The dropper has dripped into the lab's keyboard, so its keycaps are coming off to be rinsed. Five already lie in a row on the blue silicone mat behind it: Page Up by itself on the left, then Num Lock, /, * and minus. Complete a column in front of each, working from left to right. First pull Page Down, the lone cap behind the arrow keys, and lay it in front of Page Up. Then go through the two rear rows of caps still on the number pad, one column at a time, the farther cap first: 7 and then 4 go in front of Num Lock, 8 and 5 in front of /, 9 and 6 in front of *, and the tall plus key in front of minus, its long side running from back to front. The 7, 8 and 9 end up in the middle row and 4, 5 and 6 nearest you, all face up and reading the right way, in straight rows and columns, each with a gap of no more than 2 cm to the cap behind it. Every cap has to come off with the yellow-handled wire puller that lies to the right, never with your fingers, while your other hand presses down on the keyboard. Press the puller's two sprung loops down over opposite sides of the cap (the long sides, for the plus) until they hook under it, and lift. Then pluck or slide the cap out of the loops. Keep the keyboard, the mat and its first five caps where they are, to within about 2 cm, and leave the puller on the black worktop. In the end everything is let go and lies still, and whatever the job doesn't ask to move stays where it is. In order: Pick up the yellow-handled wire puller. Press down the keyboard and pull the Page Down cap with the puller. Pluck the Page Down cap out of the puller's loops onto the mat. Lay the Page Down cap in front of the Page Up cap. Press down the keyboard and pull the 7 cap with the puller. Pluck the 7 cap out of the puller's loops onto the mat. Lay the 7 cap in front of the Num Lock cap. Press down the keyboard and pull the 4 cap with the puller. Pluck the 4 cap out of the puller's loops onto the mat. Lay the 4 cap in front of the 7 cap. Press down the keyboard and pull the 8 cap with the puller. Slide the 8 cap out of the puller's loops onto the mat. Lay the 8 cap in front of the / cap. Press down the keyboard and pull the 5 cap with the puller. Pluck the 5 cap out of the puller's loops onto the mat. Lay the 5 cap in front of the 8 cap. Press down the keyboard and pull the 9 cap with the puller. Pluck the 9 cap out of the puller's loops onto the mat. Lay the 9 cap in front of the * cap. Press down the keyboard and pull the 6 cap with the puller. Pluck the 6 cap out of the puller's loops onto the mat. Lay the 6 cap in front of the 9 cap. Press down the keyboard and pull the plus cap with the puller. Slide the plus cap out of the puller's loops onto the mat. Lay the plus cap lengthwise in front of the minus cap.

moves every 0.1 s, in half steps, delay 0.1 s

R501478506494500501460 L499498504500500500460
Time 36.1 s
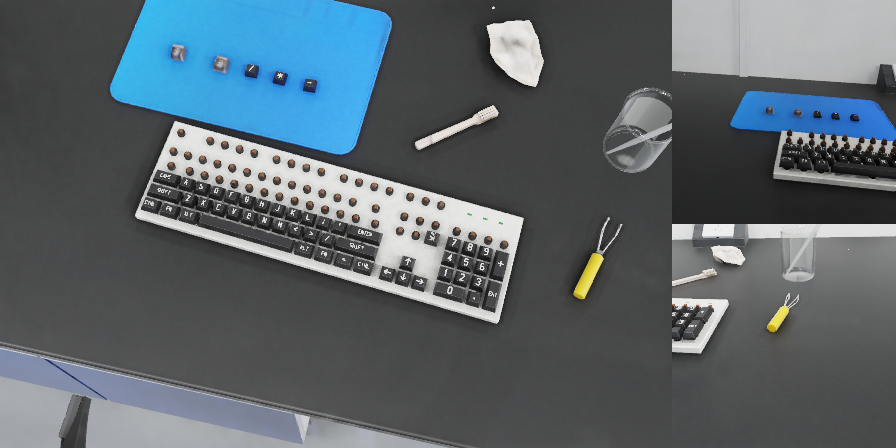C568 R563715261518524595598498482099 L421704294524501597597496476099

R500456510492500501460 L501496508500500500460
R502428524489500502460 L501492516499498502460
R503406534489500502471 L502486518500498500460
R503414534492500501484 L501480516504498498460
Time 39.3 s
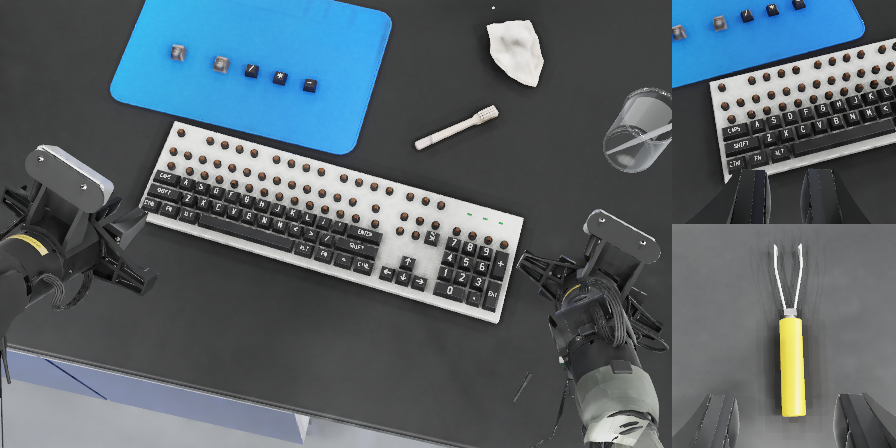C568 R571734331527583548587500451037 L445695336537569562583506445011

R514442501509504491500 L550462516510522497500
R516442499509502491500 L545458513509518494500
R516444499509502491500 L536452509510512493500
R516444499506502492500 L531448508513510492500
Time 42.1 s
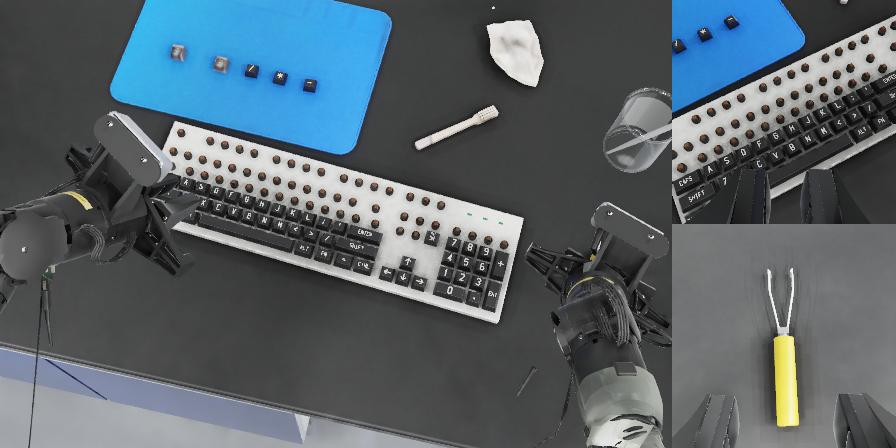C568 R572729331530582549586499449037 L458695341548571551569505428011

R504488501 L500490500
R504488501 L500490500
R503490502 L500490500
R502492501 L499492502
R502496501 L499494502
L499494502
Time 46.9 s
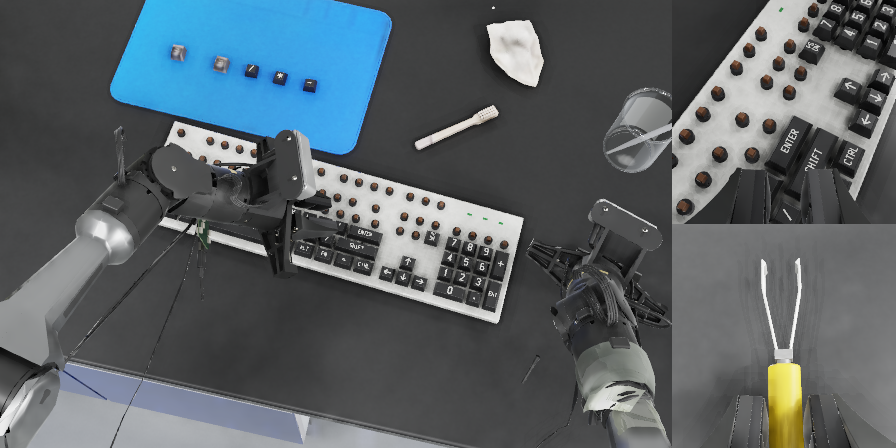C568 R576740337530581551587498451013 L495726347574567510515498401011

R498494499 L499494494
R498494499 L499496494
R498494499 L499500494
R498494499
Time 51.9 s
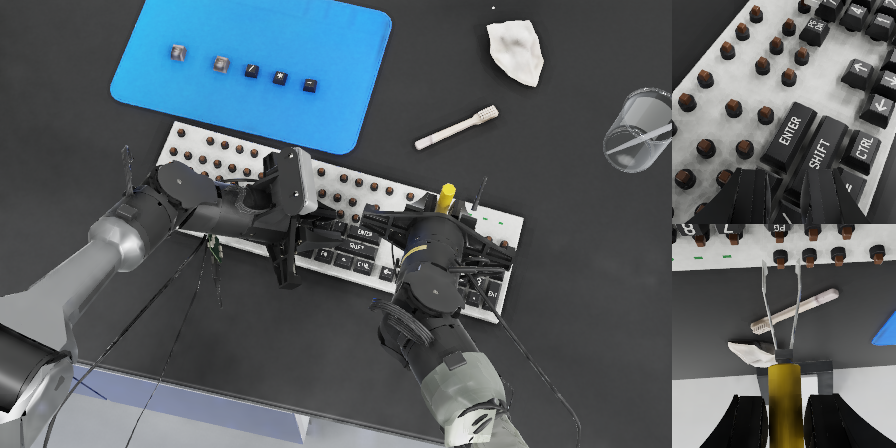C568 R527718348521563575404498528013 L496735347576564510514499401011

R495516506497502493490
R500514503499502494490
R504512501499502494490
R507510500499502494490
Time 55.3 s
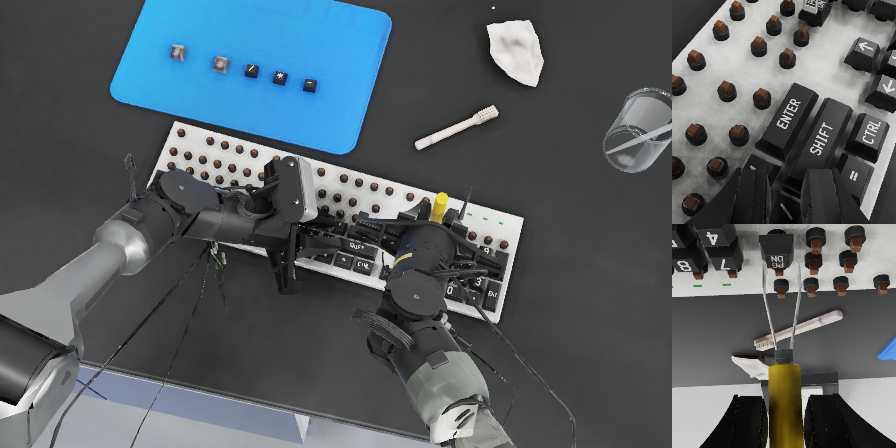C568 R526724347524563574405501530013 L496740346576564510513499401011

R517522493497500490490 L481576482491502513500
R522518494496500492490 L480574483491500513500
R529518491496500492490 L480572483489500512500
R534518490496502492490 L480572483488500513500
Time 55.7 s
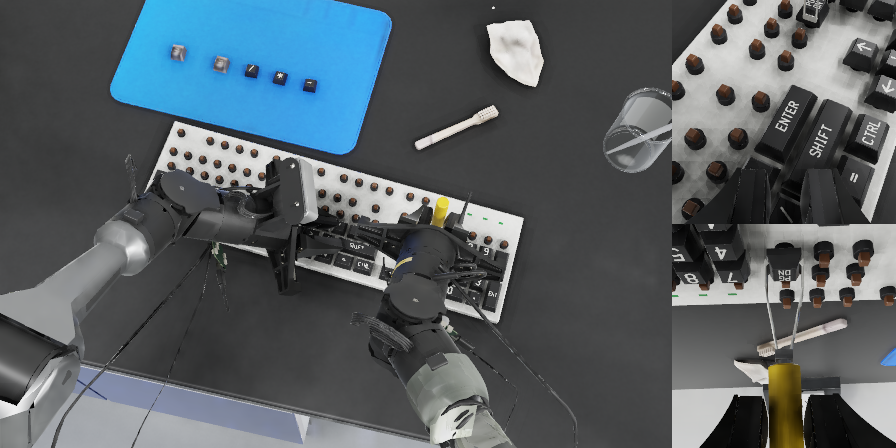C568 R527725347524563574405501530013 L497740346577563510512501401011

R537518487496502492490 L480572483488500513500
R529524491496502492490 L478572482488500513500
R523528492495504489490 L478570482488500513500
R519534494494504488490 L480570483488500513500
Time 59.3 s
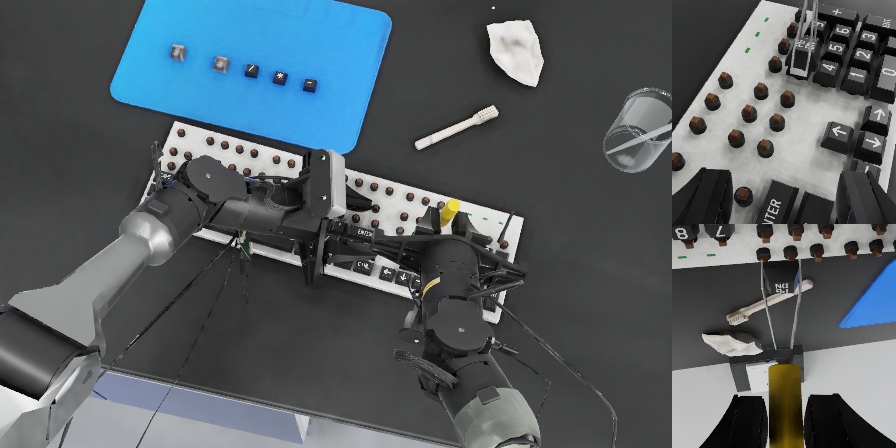C568 R527717343507557582402488516013 L508734345583556503501503400039

R512502494500496500490 L541480488504514488500
R512504494 L534480490503512490500
R511504495500498500490 L531478491503512490500
R511504495 L526478492503510490500
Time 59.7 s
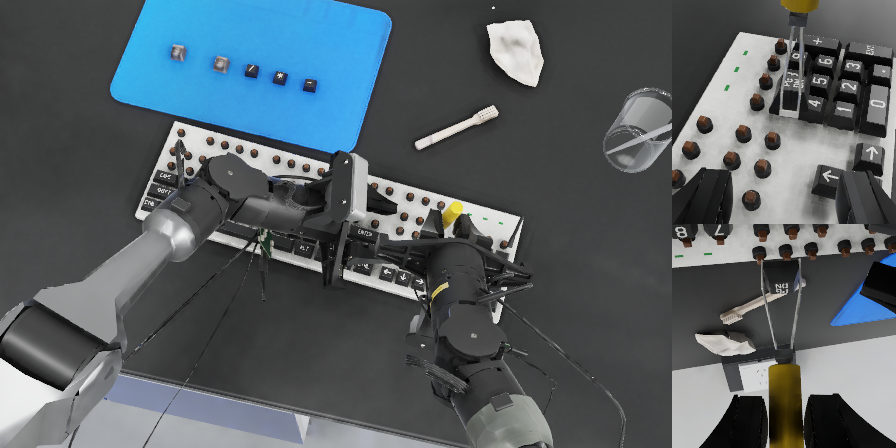C568 R527716342503556583402486513013 L515733344585552497494505400039

R512506497500498500490 L523478492501510491500
R512506497 L521478491501508491500
R512506497 L521476491501508491500
R512506497498500499490 L519478491501508491500
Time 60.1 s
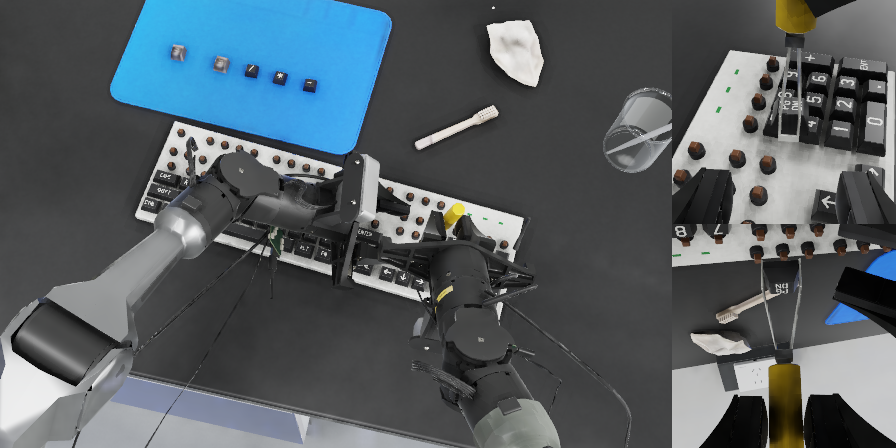C568 R528715342501556583402485511013 L518733344586550495490506401039

R511508498 L515478493500506493500
R511508498 L509478494500504493500
R510508500 L506478495499502494500
R511510498 L505478496
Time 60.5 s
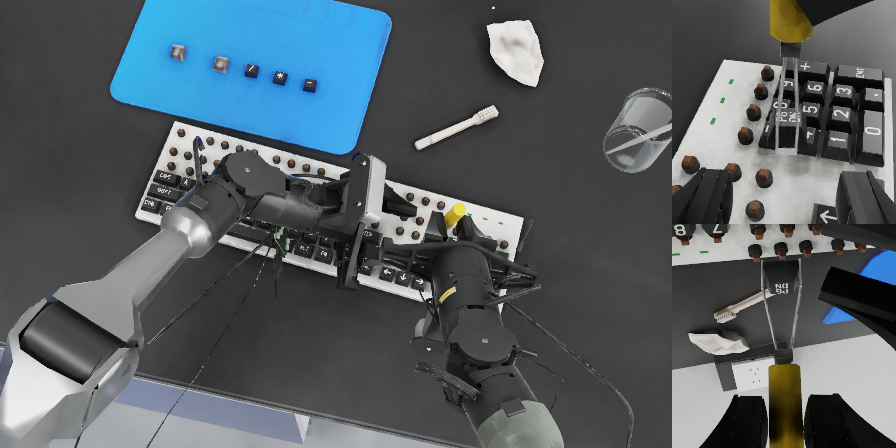C568 R528715341500555583402484511013 L520733343587549493488507401039

R510510500 L505478496
R510510500 L504478495
R510508500 L504480495
R510508500 L504480495
R510508500 L504480495
R510508500 L504480495
R510508500 L504480495
R510508500 L504482495
R508508499 L502484497
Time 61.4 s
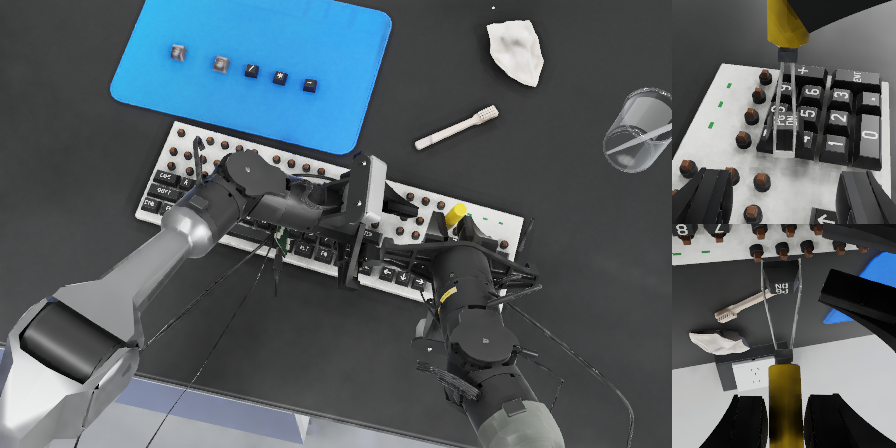C568 R528715341500555583402484511013 L520733343587549492488506401039

R506508499 L503486500
R506508499 L502488501
R506506499 L500488500
R506506499 L501488498
R506506499 L500488500
R506506499 L500488500
R506506499 L500488500
R503506500 L500488500
R503506500 L500488500
R503504500 L500490500
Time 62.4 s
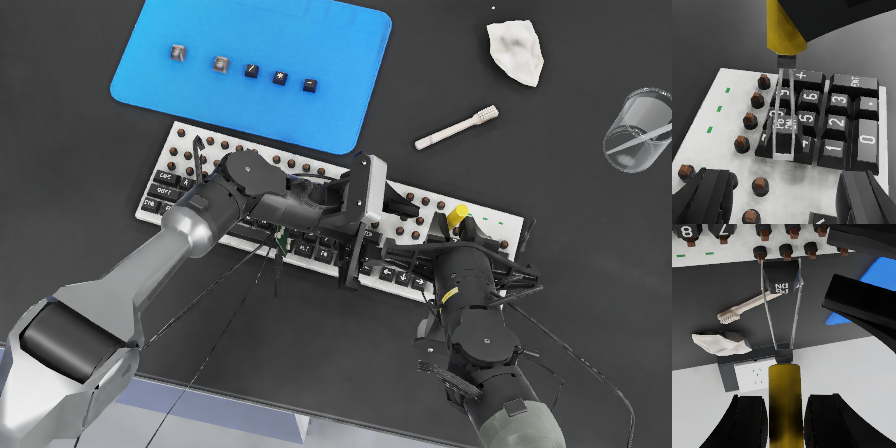C568 R528716341500556583402484511013 L520732343587548492487506401039

R503504500 L500492500
R503504500 L500496500
R503504500
R502504501
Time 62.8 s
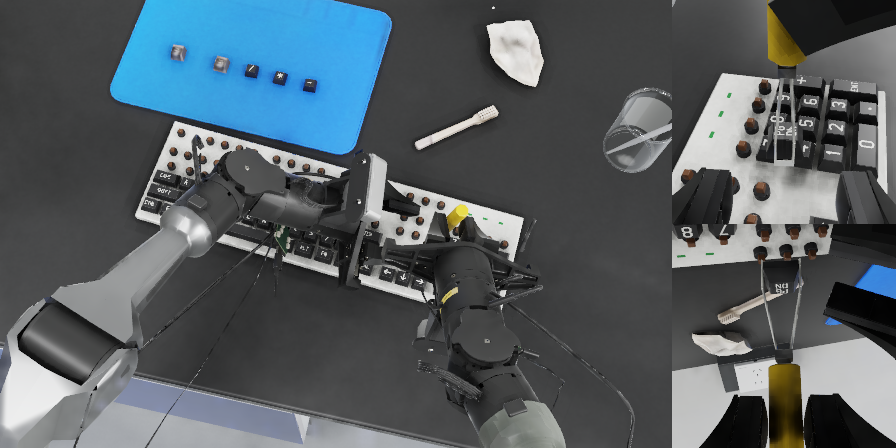C568 R528716341500556583402484511013 L520731343588548492488507401039

R502504501 L516500502
R503504500 L533504502501500498500
R503504500 L542506500
R502504501 L542514500
L525516503
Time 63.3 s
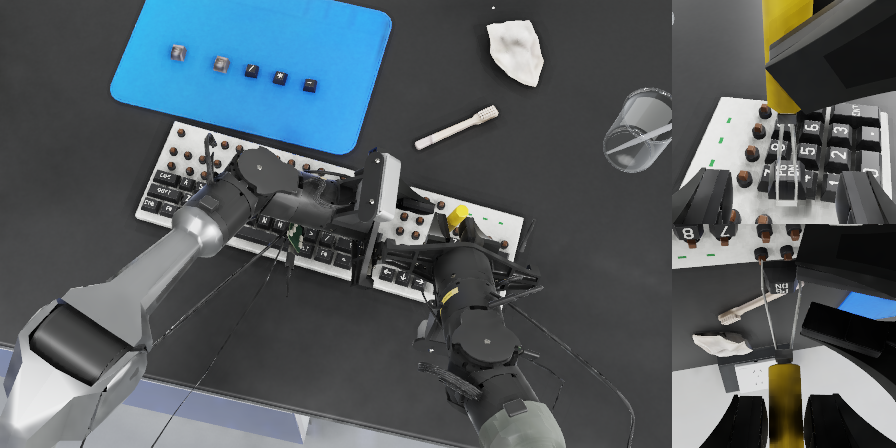C568 R529716341500556583402484511013 L525729342588546491486509401039

L511516508
L501516508500496503461
L499514512500496503461
L497514510502496504476
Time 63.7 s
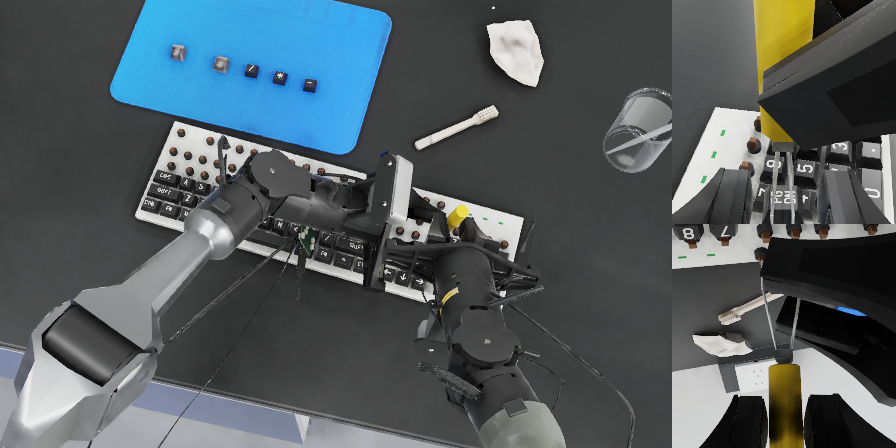C568 R529716341500556583402484511013 L528729342589545491486508401020

L499514509500496503486
L499514509500496503486
L499514509500496503486
R501478498503500500490 L499516509
R502454497 L497518510
R504428495506498499490 L497520510
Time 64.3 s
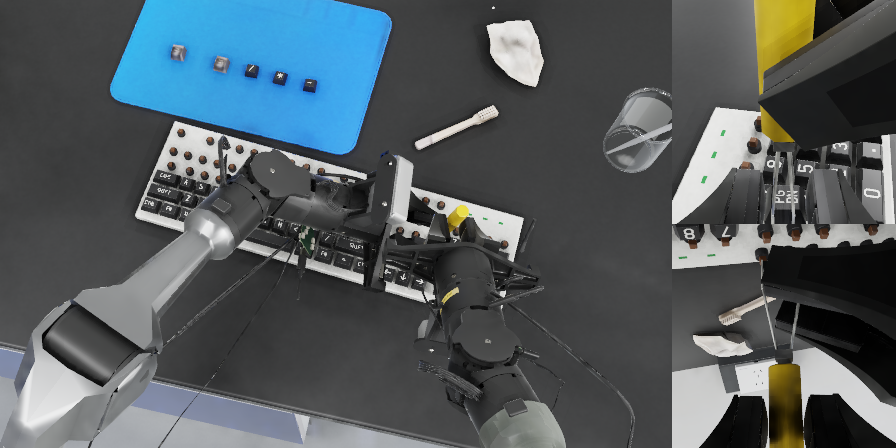C568 R529716341500556583402485511013 L528729342589545491486508401015

R505404494510498500490 L497520510
R504386495514498501490 L493524513502496504490
R500374497518496503490 L491532513501496506490
R496406499515496503490 L473530513500496507490
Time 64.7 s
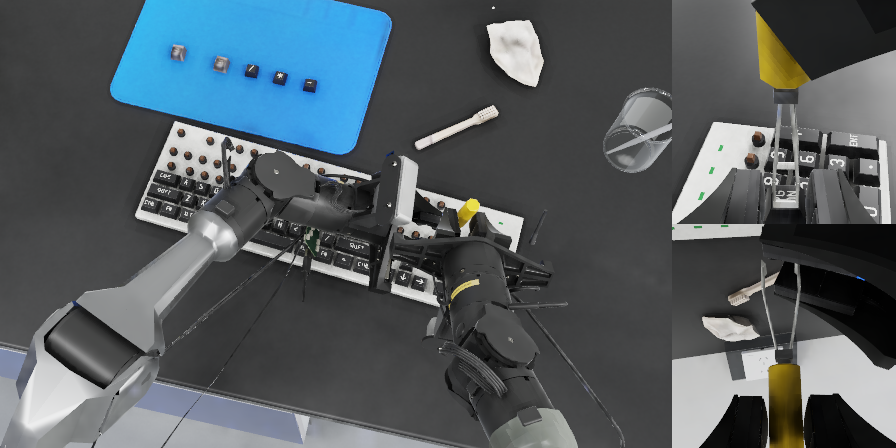C568 R530706340502555583402486512013 L529729341589544491486508401015

R494456498508496503490 L459514512499496504490
R493484500505496504490 L434504519498494506490
R492488501505496504490 L418492525499492504490
R489486502505496504490 L421488524499492504490
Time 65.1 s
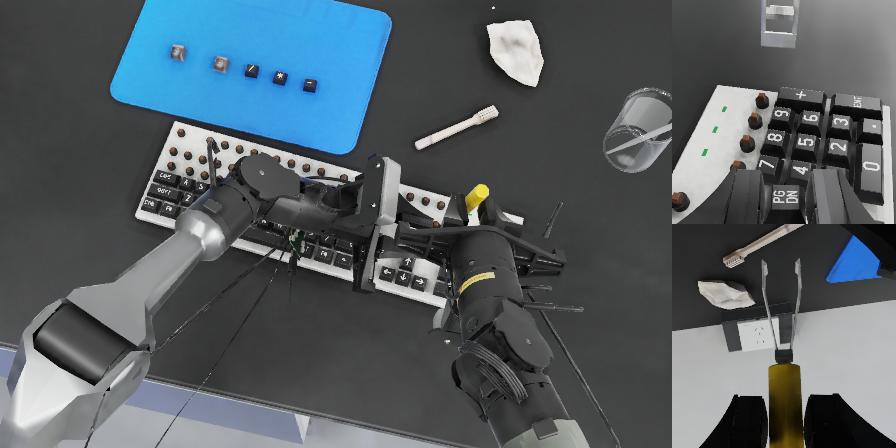C568 R531699340502553585402486511013 L523731343588546493489506401015

R489486502505494504490 L420496526498490506490
R489486502505494504490 L418504527497486508490
R489486502505496504490 L414510527496484509490
R489486502505494504490 L433510521497488508490
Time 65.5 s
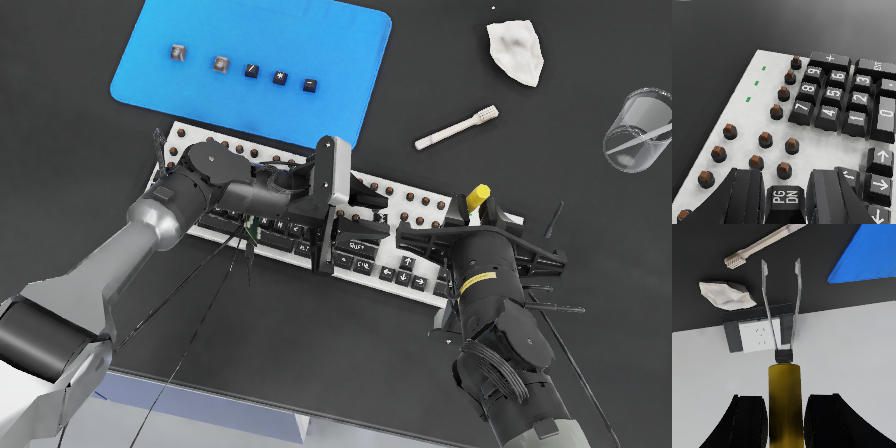C568 R531699340503553585402486512013 L510729348588548499496504400015

R489492505503496502490 L432512525497488508490
R488498506503498500490 L426514531497486508490
R490504507501500498490 L415516532496482509490
R489502509 L431514527496486509490
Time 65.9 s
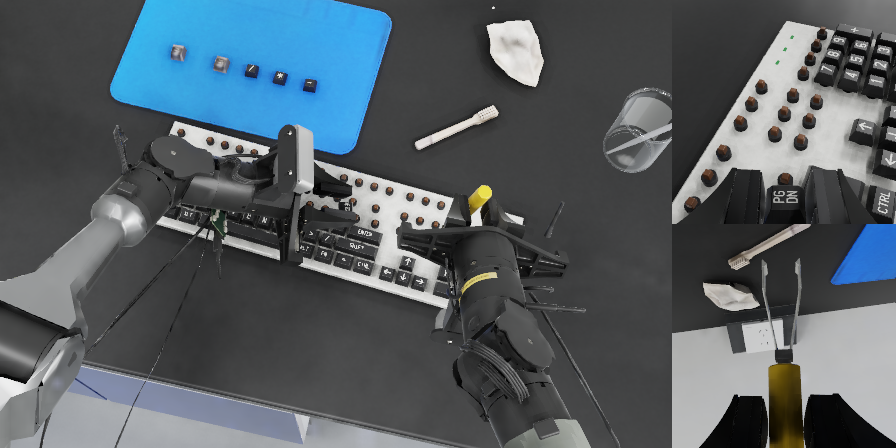C568 R532699340504554584402487513013 L500729352586550505504503400015

R486516512498502499490 L428514527496484509490
R487526515495504496490 L425516529495484511490
R487534518493506493490 L415518532493482510490
R487526515495504494490 L431518527494486508490
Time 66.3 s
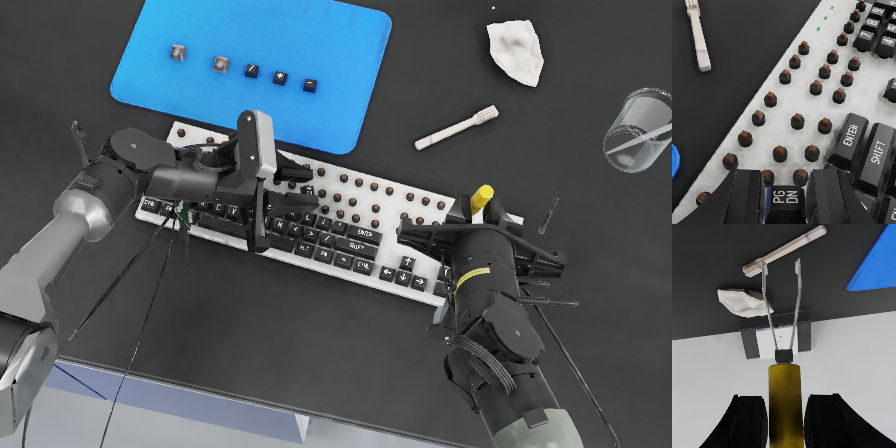C568 R533703341509556582402490518013 L488729357584553512513502401015

R489526515495504494490 L428518527493484510490
R488528516495506494490 L423518528493482510490
R490534517491508491490 L416518531492480511490
R489526515493506493490 L431518524493484510490
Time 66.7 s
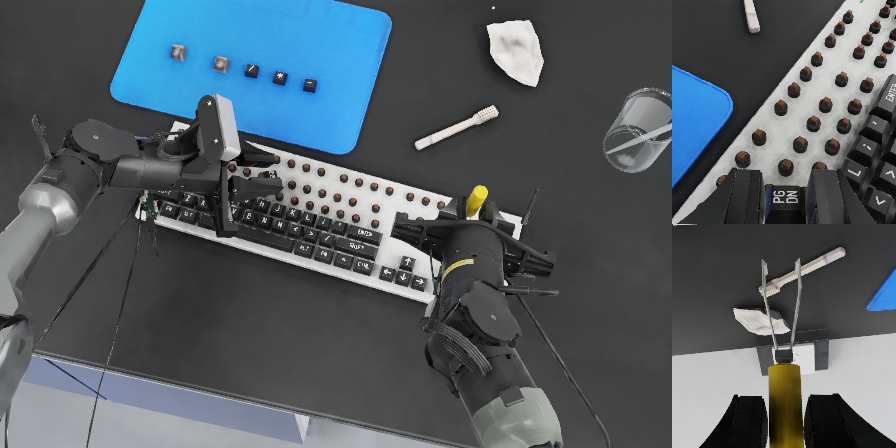C568 R533708343516560579403495523013 L477729362581556518522501402015

R491524513495504494490 L426520528493482510490
R492524511496502495490 L419518530493482510490
R492528511496504495490 L414518534493480510490
R490522510 L428516527494484508490
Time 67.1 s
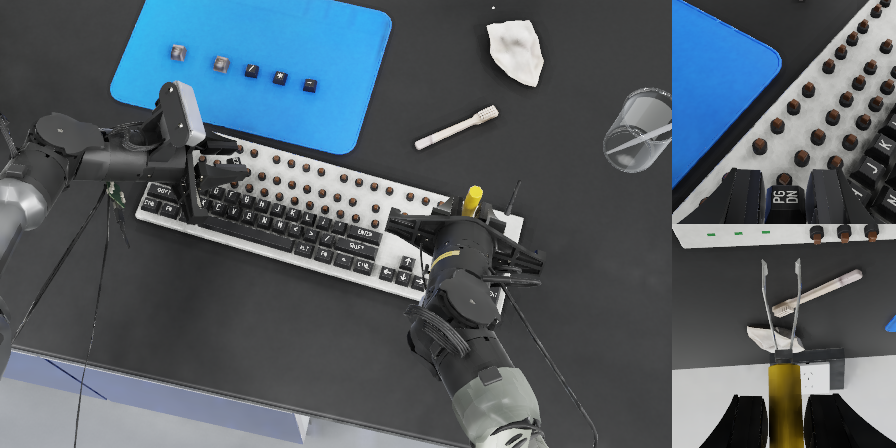C568 R533714345521563575404499528013 L466730367577559524531499405015

R490518507 L428512532496482509490
R491516506 L421512534496482509490
R490518503502498497490 L415512540496480509490
R490516500 L428512532496484509490
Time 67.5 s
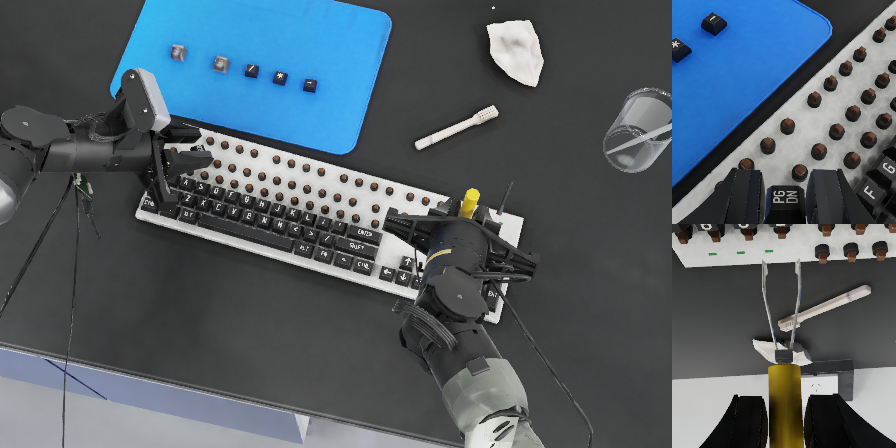C568 R533717345524563574405500531013 L455730372573561530540498408015

R487516501500494497490 L426524531496484509490
R490512500500494497490 L421536531494486508490
R489512502501494498490 L414542534493486507490
R489508502501494498490 L436538523494490505490
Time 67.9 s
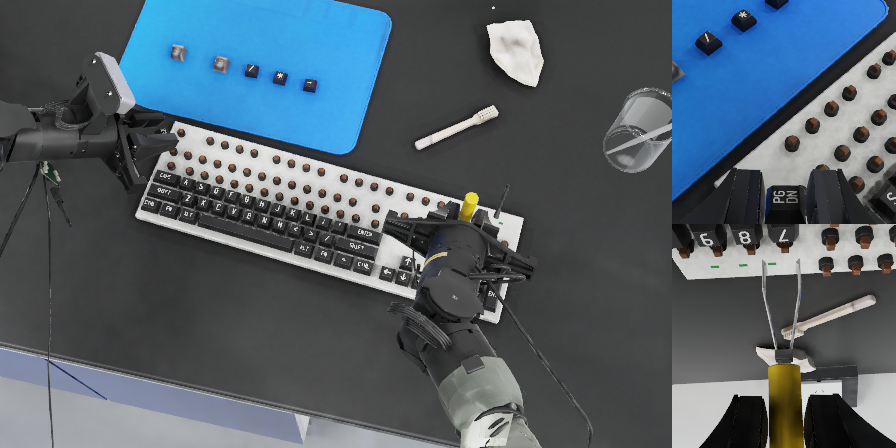C568 R533720345525564573405501531013 L444730377568563536547499412015

R489504502502494497490 L440540518494492505490
R490502500502494497490 L446542517495494504490
R488500499501494498490 L447544519496494505490
R488500499501494498490 L449542515496496505490
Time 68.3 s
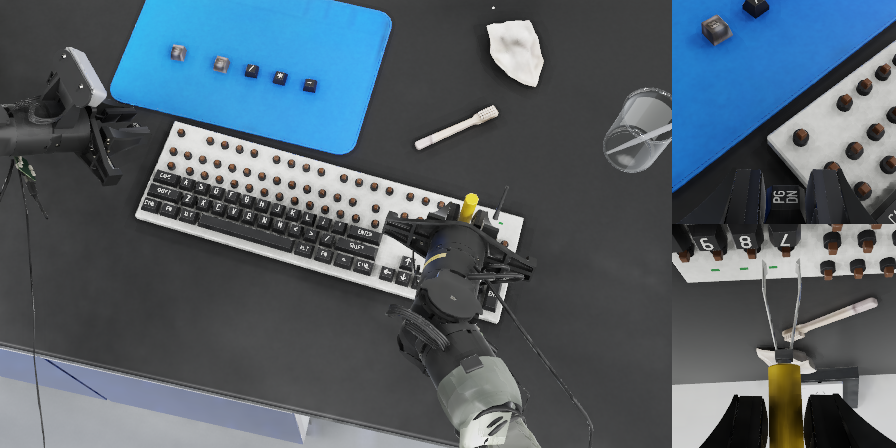C568 R534721346525563573405501532013 L434733381566564538552498414015

R487500501501494498490 L456538513496496505490
R487500501501494498490 L467530508
R487500501501494498490 L474528506
R487500501501494498490 L476526505
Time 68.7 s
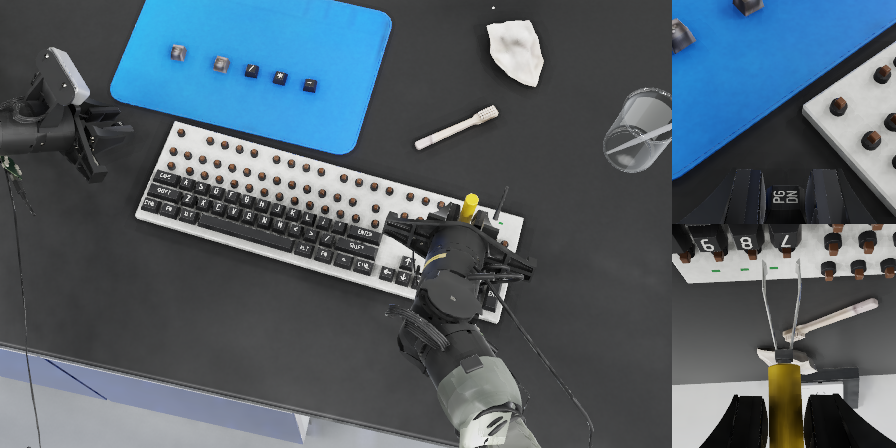C568 R534721346525563573405501532013 L429736383565565540554497416015

R487500501501494498490 L474528506
R487498501501494498490 L474528506
R487498501501494498490 L472528505498498503490
R490498500501494498490 L475526504
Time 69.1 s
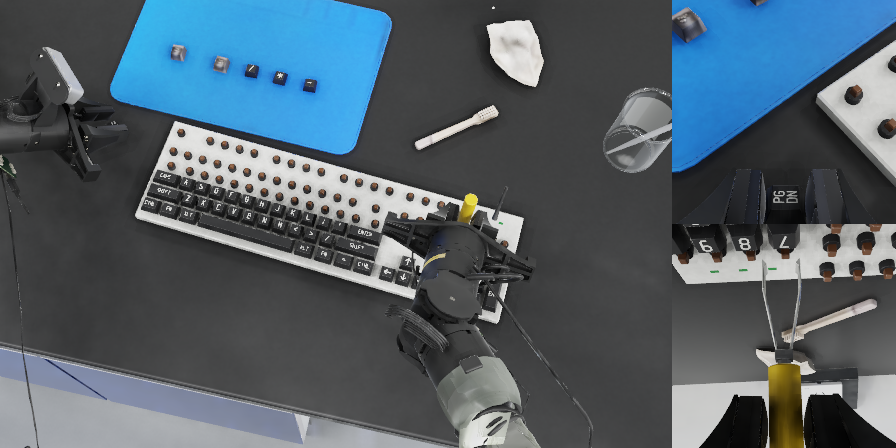C568 R533721346525563573405501531013 L427738384565565540554497416015

R490500500 L479522502
R493500500 L484520501
R493500500 L488516499
R493498500 L490516500
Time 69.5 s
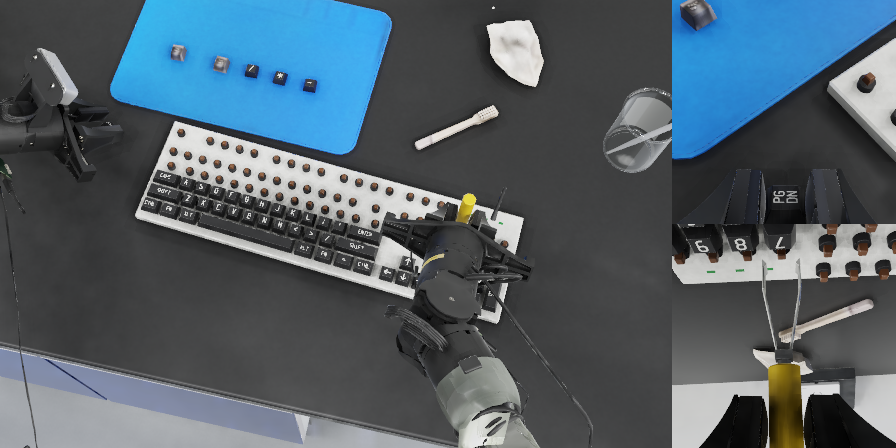C568 R533721346524563573405501531013 L425739384565565540555497416015

R493498500 L490516500
R493498500 L490516500
R493498500 L491516499
R493498500 L491518499
R493498500 L491514499
R493498500 L491512499
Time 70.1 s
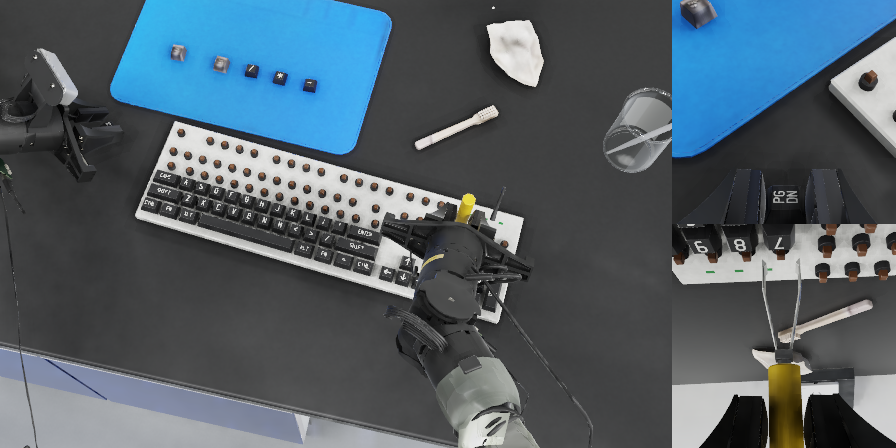C568 R533721346524563574405501530013 L425740384565565540555497416015

R496498499 L491512499
L493512500
L493512500
L494512498
L494510498
L494510498
L494512498
L494510498
L494510498
L494510498
L494512498
L494510498
L494510498
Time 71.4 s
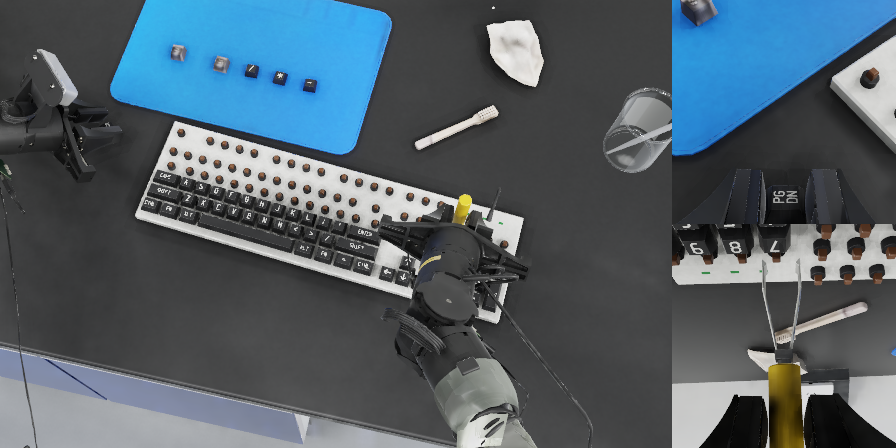C568 R532721345523563574404501529013 L424740384565565540555497416015

L494510498
L494510498
L496510499
L496518499
L496524499
L496536499498500503490
L496542499
L497546498
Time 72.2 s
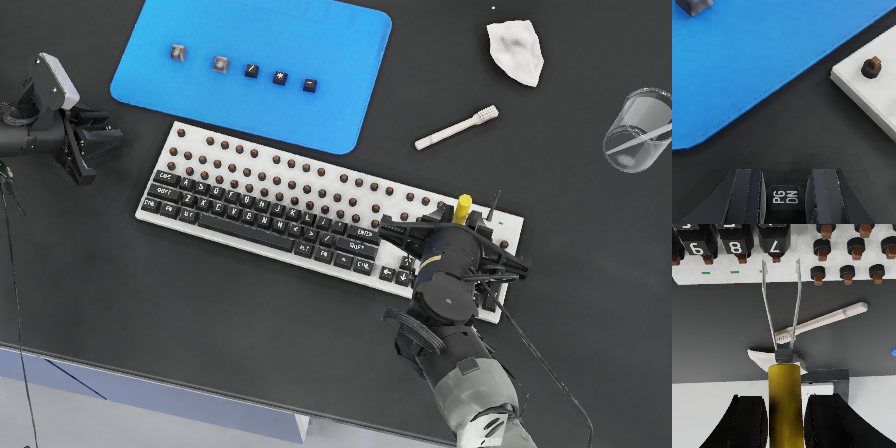C568 R532721345523563574404501529013 L424742384564566539554498416015

L497546498
L498540499
L500538497496498502490
L499538494493498503490
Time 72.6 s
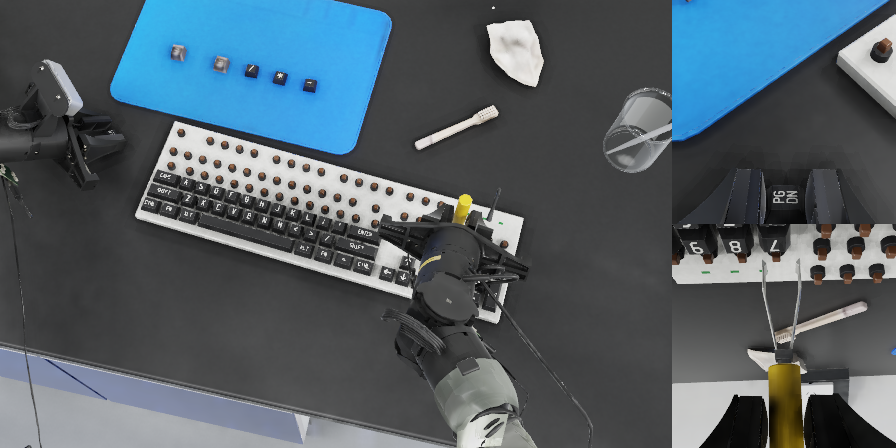C568 R532721345523563574404501529013 L424745384564565540553499415015

L497536493493498503490
L497536493493498503524
L497536493493498503524
L497536493493498503518
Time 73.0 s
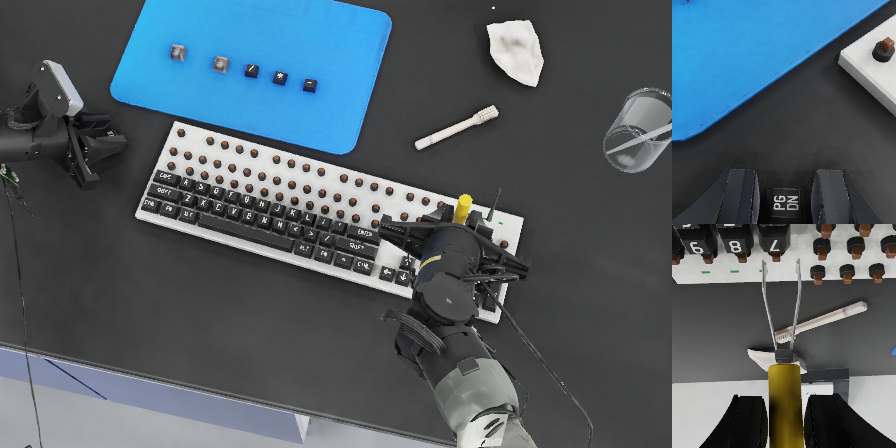C568 R532721345523563574404501529013 L424746384564566540554499416028

L499524494
L500526493
L500526493
L500526493
L499508494
L499490494
L498478496496492502500
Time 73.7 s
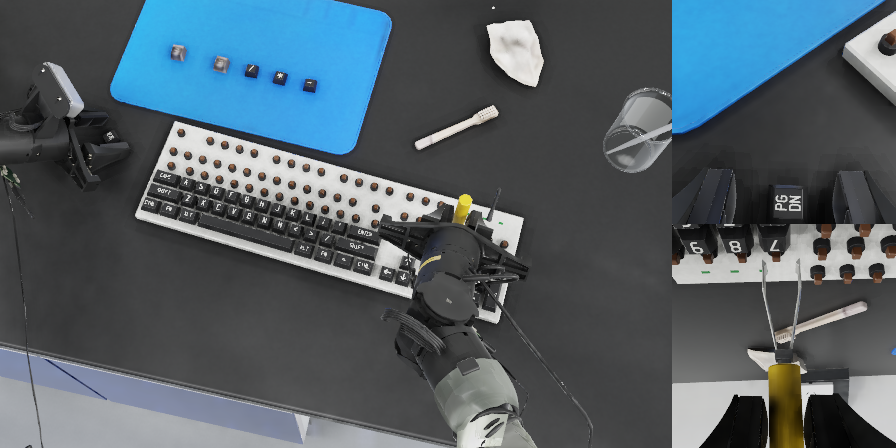C568 R532721345523563574404501529013 L424747384564566540554498416037

L496468495498486503500
L498470496499474502500
L498474499500464503500
L497484500500456503500
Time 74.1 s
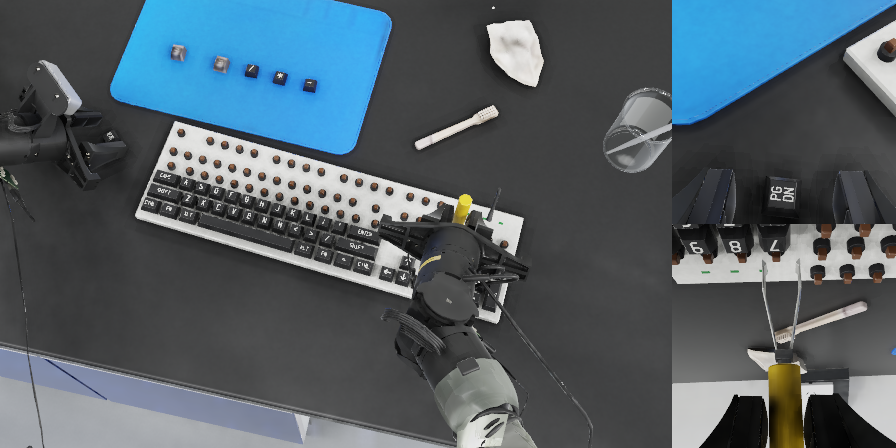C568 R532721345523563574404501529013 L423744383559568543561497421037

L496488502503452502500
L495490504503452502500
L493492503503452502500
L491490506501454506500
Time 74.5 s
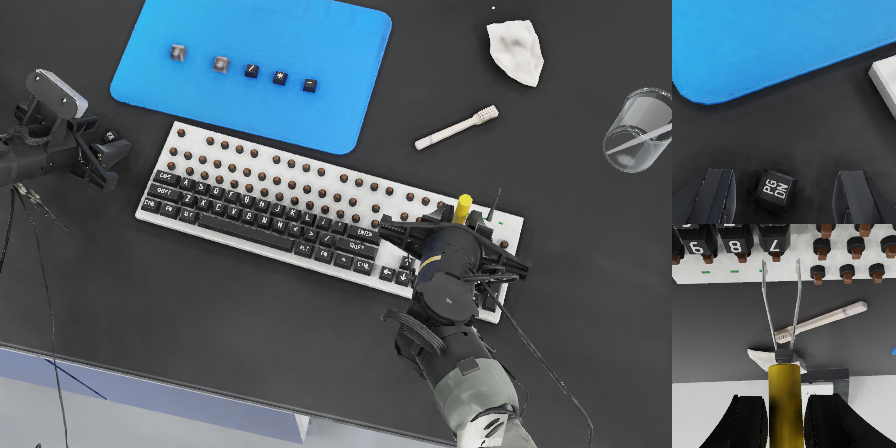C568 R532721345523563574404501529013 L423744382546569556578499438037

L488490506499454509500
L486484512493454513500
L483482517491456516500
L486478519490460517500
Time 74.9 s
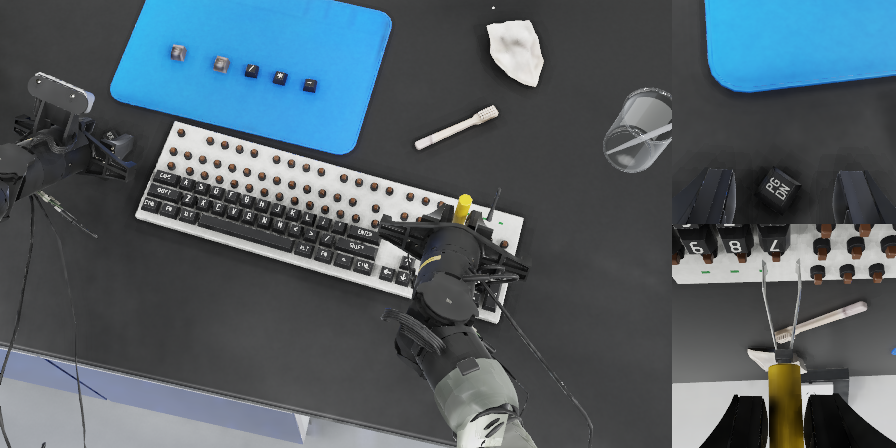C568 R532721345523563574404501529013 L423743382529573562591498459037

L487468525493462517500
L490464527501462513500
L494468523506462509500
L498472520513462507500
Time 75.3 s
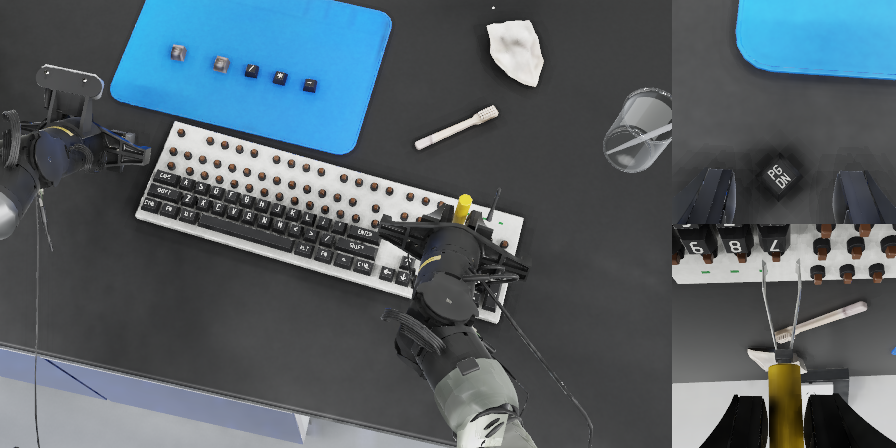C568 R532721345523563574404501529013 L423743382512582557598500480037

L502470521515462506500
L506470522523466506500
L510472520530470507500
L510474517536474509500
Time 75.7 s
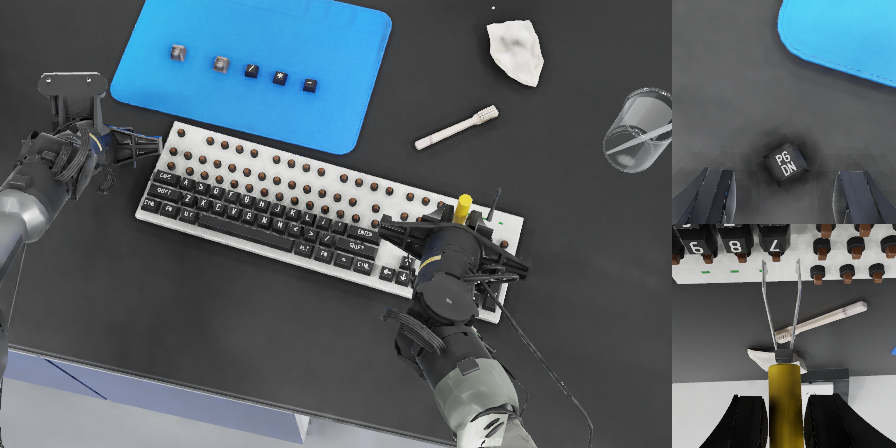C568 R532721345523563574404501529013 L422743380495582557600502506037

L511478513537476510500
L514474515539476511500
L514472515535476513500
L511472515525472513500
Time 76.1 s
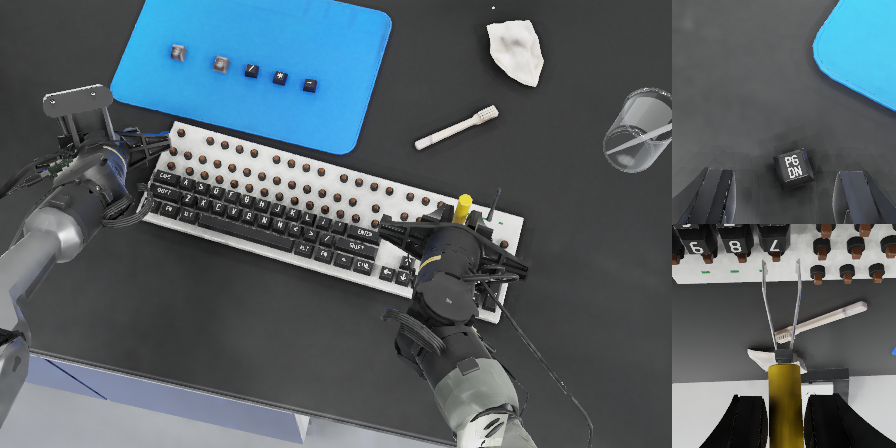C568 R532721345523563574404501529013 L423742380479572566596503528037

L505478514515468513500
L501478516511470513500
L499474514511470513500
L498476513508484513500
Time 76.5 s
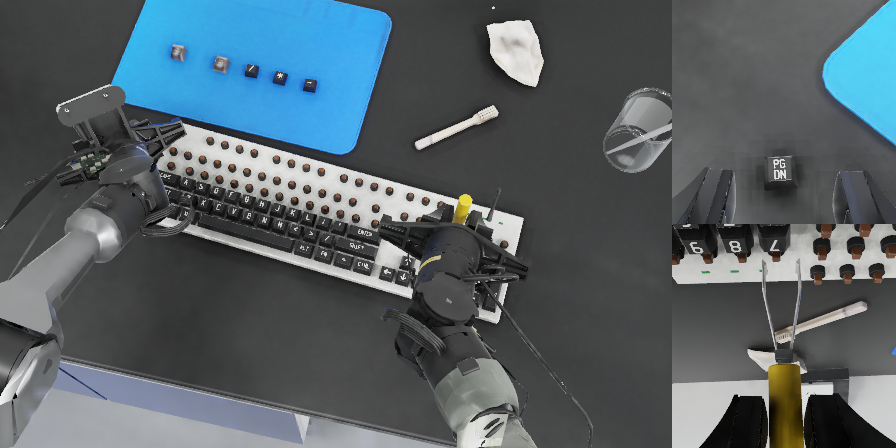C568 R532721345523563574404501529013 L424741380464567565588502547037

L495480514507494515500
L494482515507504515500
L494480518507508515500
L496480519508508513500
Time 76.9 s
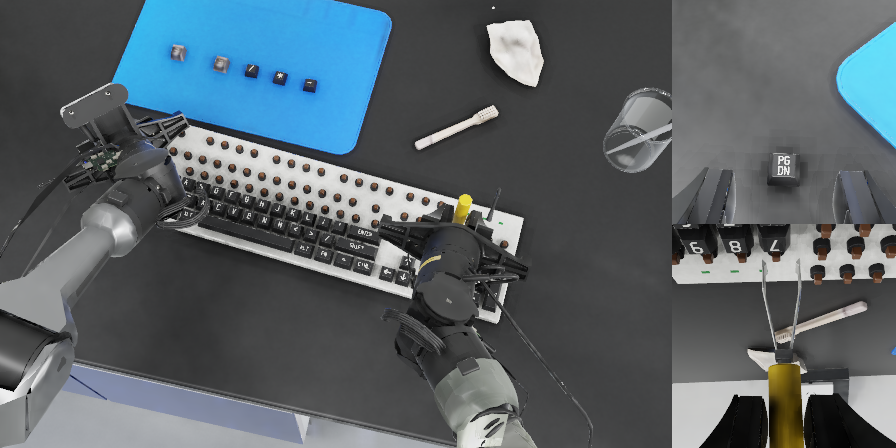C568 R532721345523563574404501529013 L424740380458567561584502555037

L496480519507508515500
L494478518507508515500
L494478518507508515500
L495478516507510515500
L494478518507510515500
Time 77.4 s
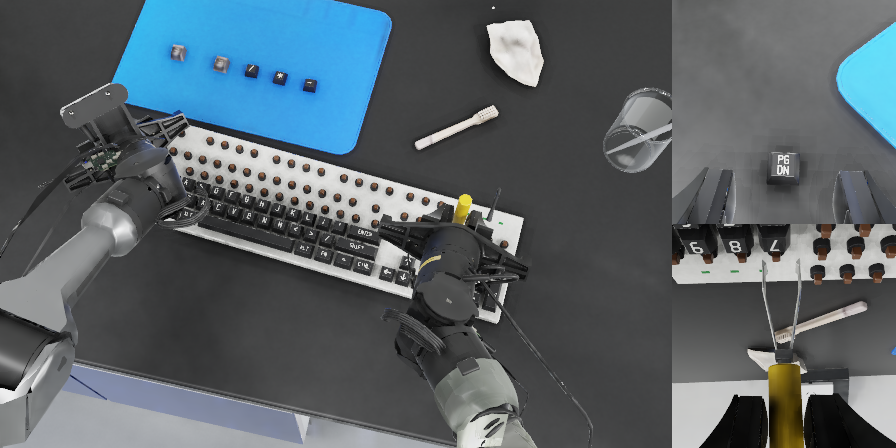C568 R532721345523563574404501529013 L424741380458567561583502555037

L494478518507510515500
L494478518507510515500
L494478518507510515500
L494478518507510515500
L495478516507510515500
L494480518507508515500
L494480518507508515500
L495478516507510515500
L495480516507510515500
L495480516507510515500
L495480516507508515500
L495482516507508515500
L497482515505508514500
L497482515505508514500
L495482516507508515500
L490486520507510515500
L486490527507512515500
L478494534508514513500
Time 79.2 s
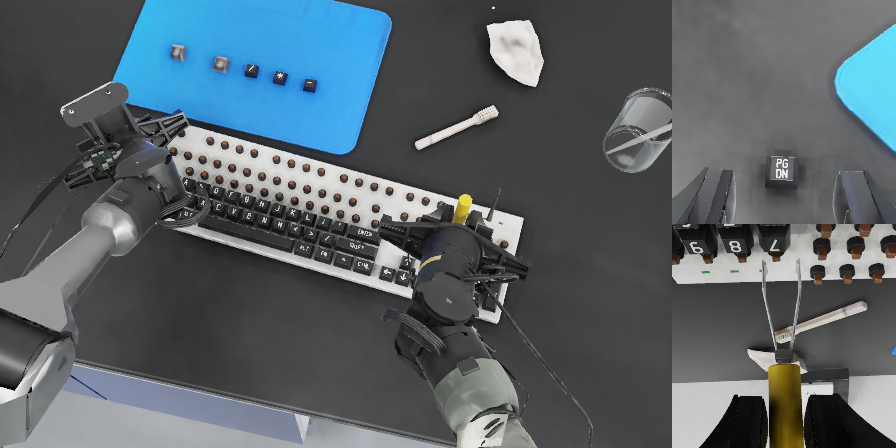C568 R532721345523563574404501529013 L424740380458567562584502555037

L475498538508514513500
L477504535508514513500
L482506529508512513500
L491508523506510512500
